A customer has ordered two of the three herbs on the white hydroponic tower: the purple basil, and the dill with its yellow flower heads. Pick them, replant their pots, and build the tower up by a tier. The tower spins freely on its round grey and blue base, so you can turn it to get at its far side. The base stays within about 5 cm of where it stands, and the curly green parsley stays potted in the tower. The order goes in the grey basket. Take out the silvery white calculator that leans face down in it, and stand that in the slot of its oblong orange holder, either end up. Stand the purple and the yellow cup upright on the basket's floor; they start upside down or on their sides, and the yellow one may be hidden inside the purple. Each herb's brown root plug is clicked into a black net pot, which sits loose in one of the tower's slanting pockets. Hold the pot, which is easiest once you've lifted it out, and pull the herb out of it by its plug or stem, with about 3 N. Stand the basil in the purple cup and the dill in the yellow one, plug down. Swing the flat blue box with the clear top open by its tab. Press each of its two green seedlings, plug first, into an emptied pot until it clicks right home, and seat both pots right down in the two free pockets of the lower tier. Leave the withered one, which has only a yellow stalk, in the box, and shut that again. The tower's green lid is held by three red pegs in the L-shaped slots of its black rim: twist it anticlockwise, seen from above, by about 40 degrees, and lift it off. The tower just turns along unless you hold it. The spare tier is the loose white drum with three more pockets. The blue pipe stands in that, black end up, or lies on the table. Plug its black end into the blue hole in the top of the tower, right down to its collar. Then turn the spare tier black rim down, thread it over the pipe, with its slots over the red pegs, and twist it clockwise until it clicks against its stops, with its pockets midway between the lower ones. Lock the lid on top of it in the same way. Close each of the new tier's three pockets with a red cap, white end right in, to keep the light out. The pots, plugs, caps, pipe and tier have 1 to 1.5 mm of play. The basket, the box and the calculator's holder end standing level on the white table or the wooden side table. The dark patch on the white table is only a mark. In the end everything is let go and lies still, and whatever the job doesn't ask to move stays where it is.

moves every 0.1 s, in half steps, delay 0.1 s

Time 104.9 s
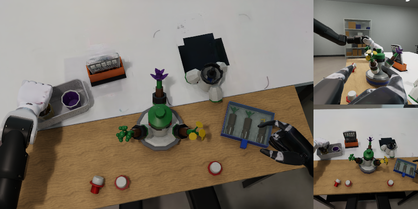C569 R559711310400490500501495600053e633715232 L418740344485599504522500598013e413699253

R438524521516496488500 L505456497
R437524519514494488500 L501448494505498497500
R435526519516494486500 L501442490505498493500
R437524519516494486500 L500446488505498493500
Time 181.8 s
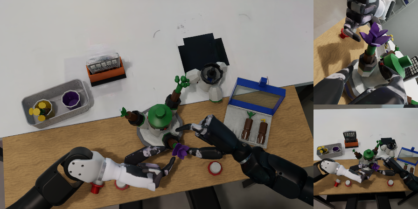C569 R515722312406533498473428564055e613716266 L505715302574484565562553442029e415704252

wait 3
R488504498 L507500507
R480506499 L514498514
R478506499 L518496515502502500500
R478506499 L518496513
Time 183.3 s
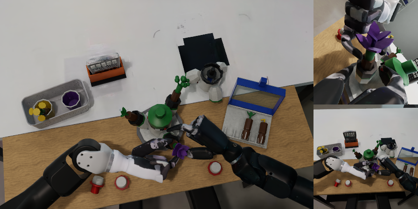C569 R509724311405532498474428564055e609718267 L510715307575484565562554443029e418702257

R500502502502500500460 L502500498498500500469
R500502502500500498465 L502500498500500500490
R500504502500500498467 L502500498500500500490
R500504502500500498467 L502500498500500500490
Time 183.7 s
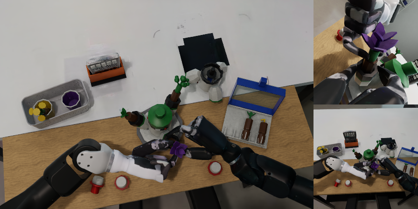C569 R509723311405531498474427564038e608717268 L510715307574484565562554443014e419702257

R500502502500500500467
hold
R500504502
R500506502
R500504502
R502504502
R502504500
R500504500
R500504500
R500504500
R500504500
R500504500
R500504500
hold
R500506502 L501494496
R499508504 L503488492
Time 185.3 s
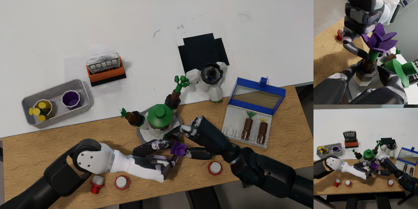C569 R509723311405531497474427563038e608717268 L510715307574484565562554443014e418701257

R501506506 L504482486
R501506506 L504478484
R501506506 L507472483
R501506506 L507472483
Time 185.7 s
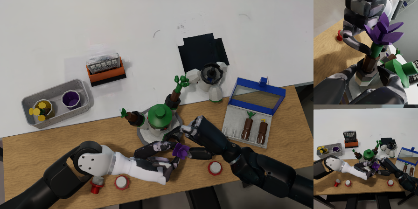C569 R509723311405531497474427563038e608717268 L512711305574484566562554443014e417700257

R501506506 L505474482
R501506506 L504480486
R501506506e503490508 L501482490
R501506506e502490510 L501484492
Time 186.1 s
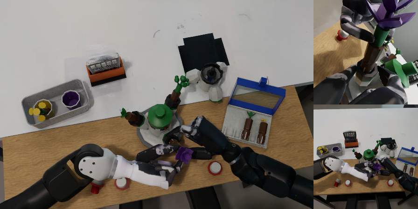C569 R509723311405530497475427563038e608717268 L513707302574484565562554443014e416699257

R501506506 L501484492
R503504508 L499484496
R503506507 L499486496
R503506507 L496490499
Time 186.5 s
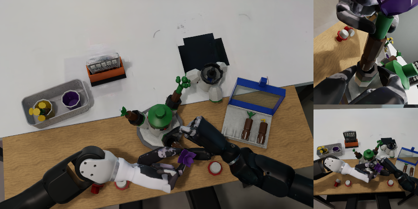C569 R508723311405530497475427563038e608716269 L514705300575484564561553442014e416698257

R503506507 L495494503
R503506507 L495498505
R503506507 L495498505
R503504507 L495498505
R503504507 L495498505
R503506507 L495498505
R503506507 L495498505
R503504507 L495498503
R503504507
R503504507
R503506507
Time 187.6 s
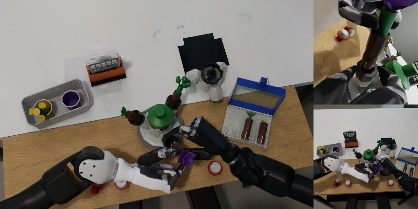C569 R508723311405530497474427563038e608716269 L513704300574484566563553443014e414697255

R503504507
R503504507
R503506507501502496524 L480494497495488495490
R503504507501502496524 L460486494492476489490
R531496507498504498520 L445488492490470486490
R553474494499500504505 L438498493488468486490
R570468490499502506500 L442502497488470488490
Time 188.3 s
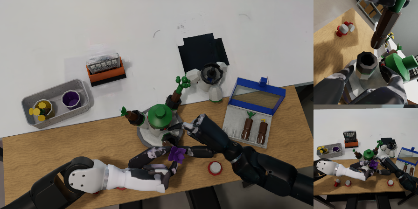C569 R513723313405532500475428565052e612714268 L505700301560481578576545453014e409698249

R576470489497506508500 L447504500488472488490
R569474486495506507500 L457504502489476490490
R567472484493508509500 L461504502491478491490
R569468482492510513500 L461504504491478491490
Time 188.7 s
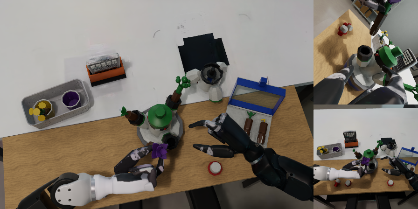C569 R526719313404528504482429568052e621710263 L496699302544482588586536464014e404699240

R574468481492512515500 L459504506491478491490
R551482481495506509500 L471506502493486495490
R549480481495506509500 L473506504493486495490
R559470482492510513500 L466504509493482493490
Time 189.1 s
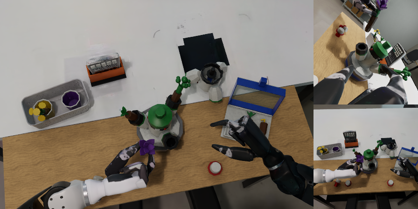C569 R538714312403521512494432573052e630706256 L489699304530485594593529475014e402700235

R570464480492512515500 L460504512493478491490
R551478481495508509500 L471506508493484493490
R551478481493508509500 L473508508493486493490
R559470480492510513500e534480450 L468506513493482493490
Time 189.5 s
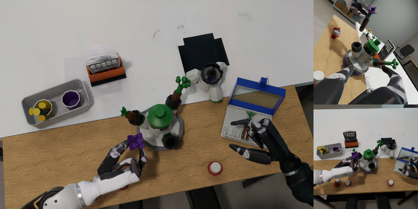C569 R550709312403515520506435576052e636702249 L482699307518487598596522485014e401701231

R570466480492512515500e537476443 L459508516491478491490
R548484479493508509500 L472506510495486493490
R548486479491508509500 L472508512495486493490
R558470480492510513500 L465508519493480491490
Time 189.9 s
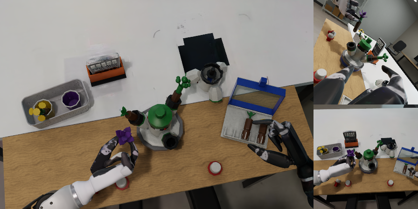C569 R561705310404509528517440578052e641697242 L476699310506490599599517496014e400702229

R567464482492512515500 L458508522491478491490
R547478483493508509500e521480455 L472510514493486495490
R547478483493508509500e517482452 L471510516495484495490
R556478478490510513500 L464510523493480491490
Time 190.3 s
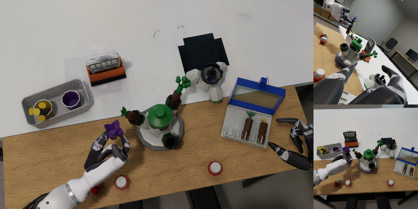C569 R572699310407503536528445578052e646691235 L469700314493494600599512508014e400703227

R564480475488512514500 L459512528492478489490
R545480480493508509500 L475510519495486493490
R514492484e505500468 L468512526493482493490
R498496488e498518473 L454516538490476488490
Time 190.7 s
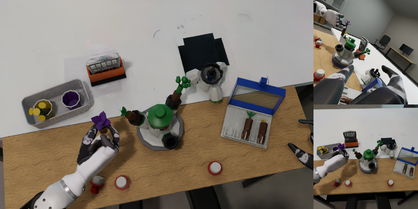C569 R581696309409502541535448578052e647688230 L461702319479500598598506521014e401704227

R494500487499496506500 L461512533494478489490
R494502489497496506500 L463512535494480489490
R493496491 L460516541492476489490
R493492491e493526479 L460516539493478491490
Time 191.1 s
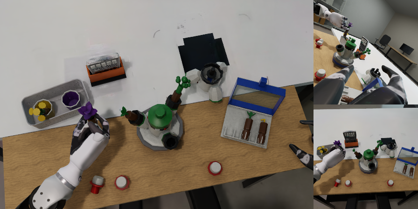C569 R580697308409502541535450579052e647690227 L453705326465507593594502535014e403706229

R493492491e490534472 L464512541494480489490
R496500489 L458512548492476487490
R494504489 L461512547494478489490
R493496491 L465512547495480491490
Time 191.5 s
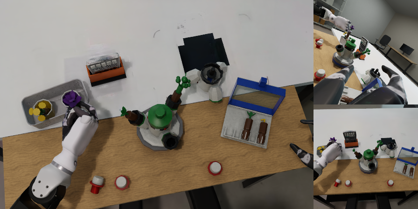C569 R581697308409501541535450579052e646694224 L443708335451515586586497550014e406708233

R493494491e491528480 L462516549493480491490
R493494491e487534476 L467514546493482491490
R494498489 L481508534497488493490
R492500489 L486508526499490494490
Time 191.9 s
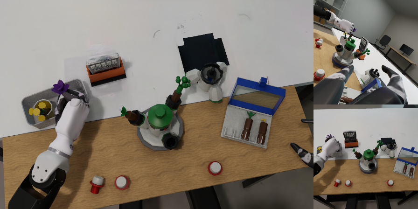C569 R581697308409502541535450579052e645697222 L436710342442520579580495559014e409709237

R491494491 L489512523499492496490
R491492491e486528484 L489514521499492496490
R491492491e485534480 L493510517499494496490
R493494491 L496506516
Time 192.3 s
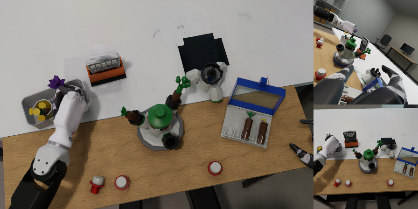C569 R581696308409502541534450579052e644700221 L433713345439523575577495564014e411710240

R492496489 L496506514499496496490
R493492491 L494506513
R493492491e486526484 L498506512500496498490
R493492491e483532481 L496506512
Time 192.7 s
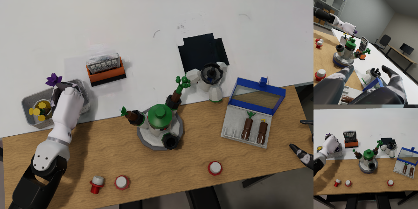C569 R580696308409502540534450580052e642702219 L432714347437525574575494566014e412710241

R493496491 L503502508
R492496489 L503500505
R491494491 L508498501
R491492491 L508498501
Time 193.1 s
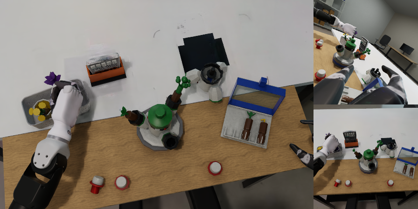C569 R581697308409501541535451580052e641705218 L431715348436525573574494567014e413710242

R491492491 L504500501
R491492491
R491490491
R491490491
R495494493
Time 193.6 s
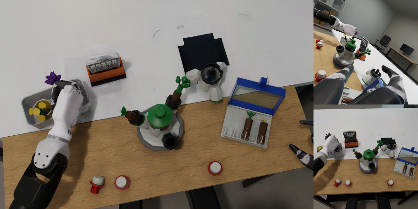C569 R580696308409501540535451580052e641705218 L431715348436525573574494567014e413711242

R497494495
R497494495
R495494493
R495494493
R497494495
R497494495
R495494495
R495494495
R495494495
R495494495 L500518500
R497494495 L500538500
R497494495 L500552500
R495494495 L501558496
